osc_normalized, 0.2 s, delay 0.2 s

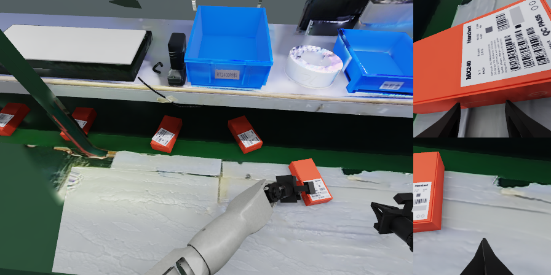R 362 -513 119, 79 4 -61, 5 -100 1, 0. L 469 -311 26, 31 -77 -55, -92 -10 -38, 45. Base. Head 0 55. Camera 160 61 826, 57 0 -82, -1 -100 0

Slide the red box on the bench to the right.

[0.000, 0.000, 0.000, 0.000, 0.000, 0.000, 1.00, 0.006, 0.019, 0.058, -0.010, -0.011, -0.009, 0.02, 0.000, 0.000, 0.000, 0.000, 0.000]
